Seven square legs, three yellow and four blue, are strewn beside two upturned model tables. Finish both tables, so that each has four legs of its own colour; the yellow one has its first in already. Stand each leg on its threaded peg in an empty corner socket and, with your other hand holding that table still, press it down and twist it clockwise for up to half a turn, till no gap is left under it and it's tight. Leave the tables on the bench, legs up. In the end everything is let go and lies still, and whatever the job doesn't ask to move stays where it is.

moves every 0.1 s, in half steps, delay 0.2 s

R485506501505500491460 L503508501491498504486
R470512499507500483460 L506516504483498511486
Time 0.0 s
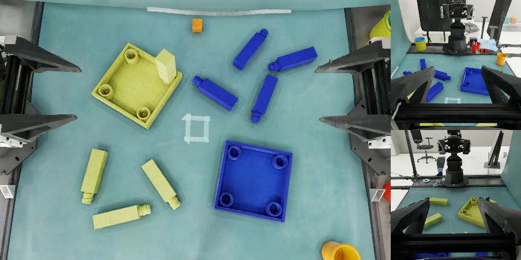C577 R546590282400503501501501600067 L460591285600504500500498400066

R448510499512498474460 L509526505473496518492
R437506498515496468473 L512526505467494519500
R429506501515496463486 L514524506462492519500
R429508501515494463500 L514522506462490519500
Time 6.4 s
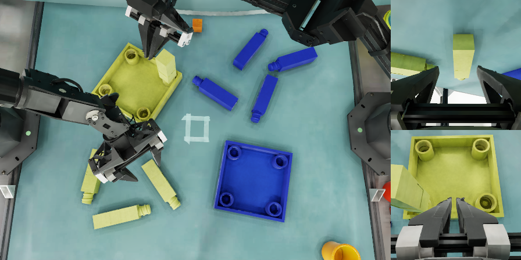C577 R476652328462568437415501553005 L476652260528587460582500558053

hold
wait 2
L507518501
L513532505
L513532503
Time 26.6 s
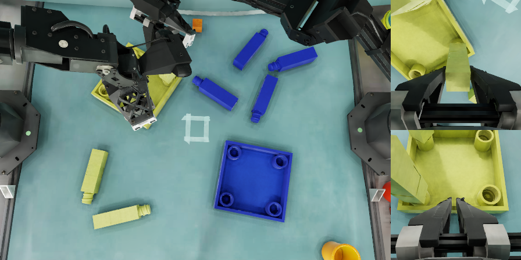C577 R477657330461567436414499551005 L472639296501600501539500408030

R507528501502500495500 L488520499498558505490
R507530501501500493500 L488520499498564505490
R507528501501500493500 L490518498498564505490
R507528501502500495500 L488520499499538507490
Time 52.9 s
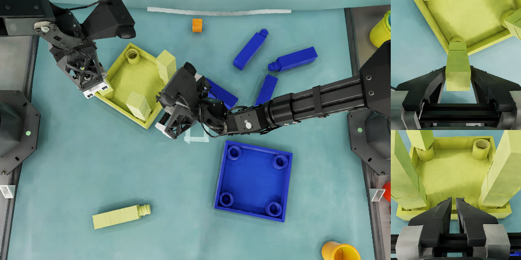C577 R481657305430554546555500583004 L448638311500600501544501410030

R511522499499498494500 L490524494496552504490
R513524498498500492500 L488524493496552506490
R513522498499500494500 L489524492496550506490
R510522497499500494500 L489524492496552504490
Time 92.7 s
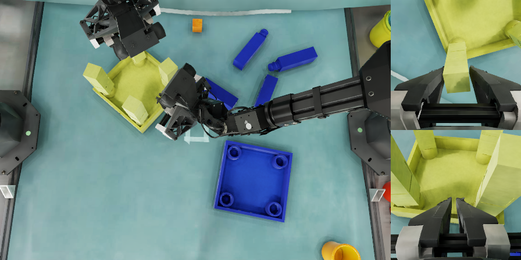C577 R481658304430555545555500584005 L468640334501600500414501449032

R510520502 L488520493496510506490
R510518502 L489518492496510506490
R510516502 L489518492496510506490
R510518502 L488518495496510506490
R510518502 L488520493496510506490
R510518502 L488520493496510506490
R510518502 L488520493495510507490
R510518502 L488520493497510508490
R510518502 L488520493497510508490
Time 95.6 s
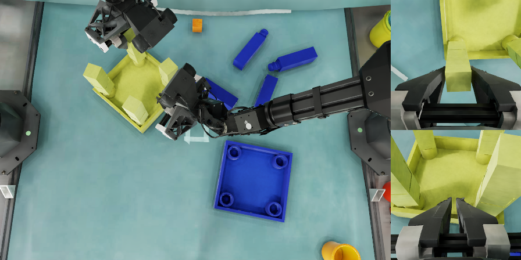C577 R481658304430555546555500584005 L467640334499600499433498425031

R511518504 L493516495499518503490
R510518502 L493516495499536503490
R510518502 L493516495498548501490
R510518502 L493516495499550503490
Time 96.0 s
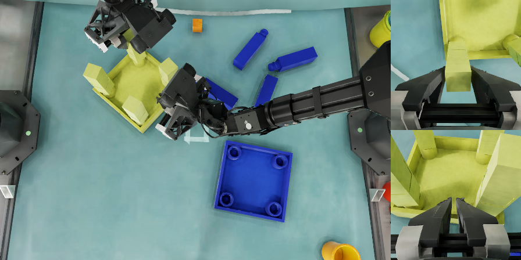C577 R481658304430555546555500584005 L467640334499600499427498431031

R510518502 L491516495499550503490
R510518502 L491516495497554504490
R510518502 L490516494497540504490
R510518502 L489516492498522505490
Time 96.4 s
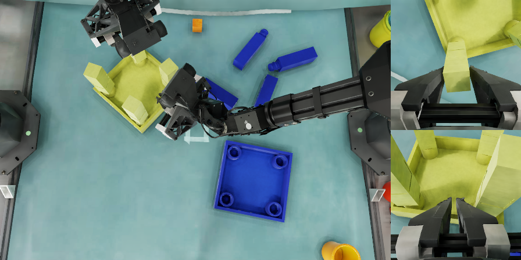C577 R481658304430555546555500584005 L468640334501600498410500455033

R510518502 L488516490499514507490
R510516502 L488516493501512506490
R510518502 L488516493499512507490
R510518502 L488516493501512506490
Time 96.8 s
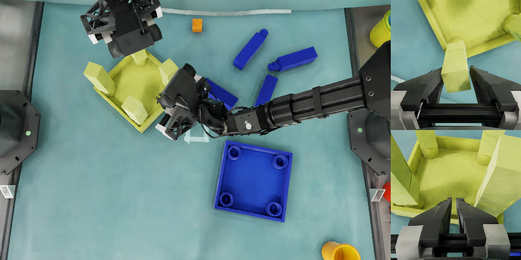C577 R481658304430555546555500584005 L468640334501600498409500458033

R511518504 L490514494501510506490
R510518502 L490512494501510506490
R511518504 L489514492501510506490
R511518504 L489514492501510506490
R510518502 L489514492498510505490
R510518502 L489512492498510505490
R510518502 L490512494500510504490
R510516502 L489514492498508505490
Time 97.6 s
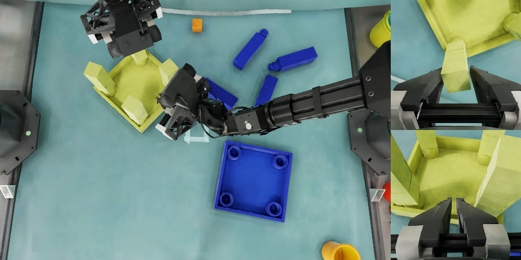C577 R481658304430555545555500584005 L468640334501600499409500459033

R512520501 L488512495501508506490
R510516502 L489512492501508506490
R505506502499500498500 L490512494500508504490
R500494500500500500500 L490512494498508505490
R501478502 L496506496498508505524
R503460501 L500500500500508504524
R524450486 L499486498500502504516
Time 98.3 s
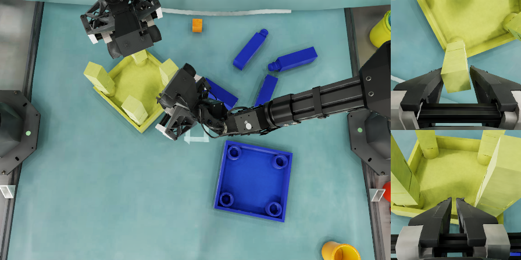C577 R482658304431556545554499584005 L468641334499600498407498463046

R544444472 L505466502
R533444472502500508500 L506466504
R534442465502500508500 L506446504
R546440466502502508500 L506424504
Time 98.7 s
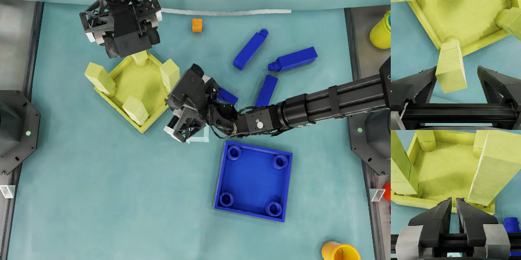C577 R489654300432558545554498584005 L467639334496600497407495464055

R536446473502502508500 L506430504504498496500
R518460487509490505540 L521446479498492487460
R509470500516482501540 L536458451495484480460
R504470503518478500534 L543460439493480477466
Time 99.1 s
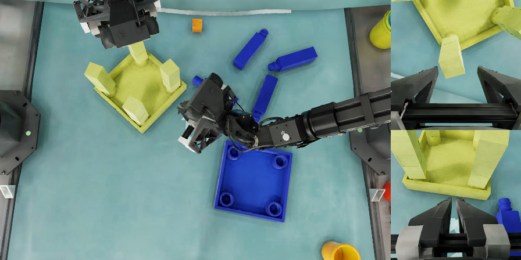C577 R496651295431557544551496586027 L468631332498600495408496462032

R503470505521478501514 L547468432491478478485
R504472509522476500505 L546478431489476477500
R504470509522478500500 L543482434491478478500
R505470511522478500500 L542486432490478476500
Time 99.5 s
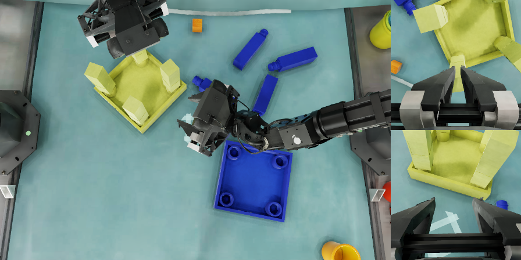C577 R497650294427556540539486591051 L476628322509599491412503452005

R504468509522476500500 L542490428490478476500
R504470509520478499500 L540492431491478478500
R506472508520478499500 L542496430490478476500
R508472507521476498500 L541500429490476476500
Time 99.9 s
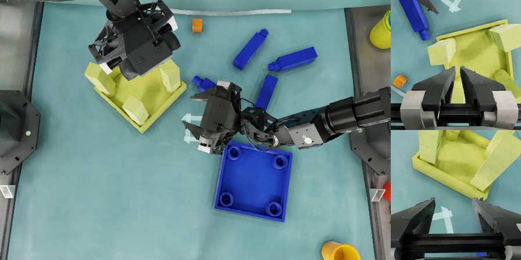C577 R500650294424555535525474593051 L483628310522597487419511442005

R508472507521476498500 L540500431490478476500
R507472505520476499500 L539502430490478476500
R507474505521476498500 L539504430489476477500
R507476505520478499500 L534506434489476477500
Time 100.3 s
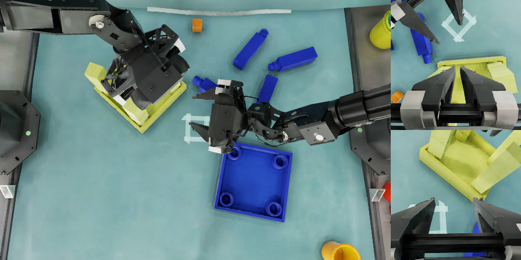C577 R502649293421555529508463593051 L490630298535592485428517432005

R506476508520478499500 L535506431490478476500
R507476505521478498500 L537508430489476474500
R505476506520478499500 L534506434489478477500
R506478504519478497500 L534510434489478477500
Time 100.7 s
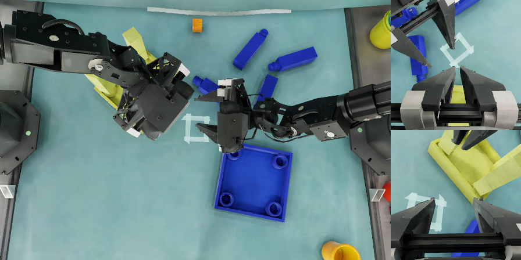C577 R505649293420555522490451587051 L496633284550585485442521422005

R507480505521476497500 L536518433487478478500
R505478506521480497500 L533518439487480478500
R506480508521478497500 L532522438485482478500
R506482508522478496500 L535522436483480475500
